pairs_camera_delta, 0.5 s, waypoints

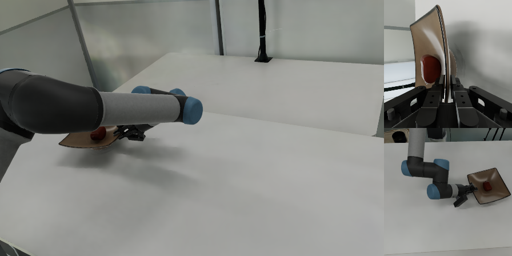R -264 22 1262, -77 39 50, 59 73 34, 9. Camera 722, -15 -83 -53

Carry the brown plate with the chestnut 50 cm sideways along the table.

position x=-34 y=+0 z=+16 rotation rx=-0.9 ry=-2.6 rz=-1.2 grip=-9
